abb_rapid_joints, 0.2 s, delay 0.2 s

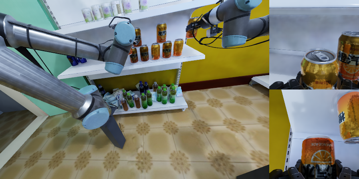R joints 115 -79 112 -193 -86 -1, 565 -55 879, 82 46 -34, -49 87 0, 67. L joints -128 -69 -141 -9 151 -215, 335 345 868, 84 44 -31, 46 -89 0, 67. Camera -261 41 997, 70 37 -61, 34 -92 -17
T_ROB_R: MoveAbsJ [115.2,-79.4,112.1,-192.7,-86.2,-1.3], vmax, fine, tool0;
T_ROB_R: g_MoveTo 67.0;
T_ROB_L: MoveAbsJ [-128.4,-68.6,-141.5,-9.0,150.6,-215.1], vmax, fine, tool0;
T_ROB_L: g_MoveTo 66.7;

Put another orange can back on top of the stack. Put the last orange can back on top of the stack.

T_ROB_R: MoveAbsJ [118.6,-80.0,110.8,-190.8,-91.8,0.7], vmax, fine, tool0;
T_ROB_R: g_MoveTo 26.8;
T_ROB_L: MoveAbsJ [-132.7,-72.1,-137.5,-12.8,152.6,-218.8], vmax, fine, tool0;
T_ROB_L: g_MoveTo 26.0;
